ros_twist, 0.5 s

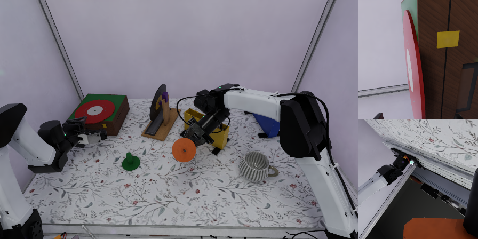R 266 7 160, -57 73 -38, -45 -67 -59, 20. L 443 412 101, 97 -9 -21, -21 4 -98, 59. Camera -166 -6 654, 76 3 -65, 3 -100 -2

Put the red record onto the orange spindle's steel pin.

right_twist: {linear: {x: 0.000, y: 0.000, z: 0.000}, angular: {x: 0.00, y: 0.00, z: 0.00}}
right_gripper: {position: 0.000}
left_twist: {linear: {x: 0.034, y: -0.005, z: -0.004}, angular: {x: -0.01, y: -0.02, z: -0.01}}
left_gripper: {position: 0.058}
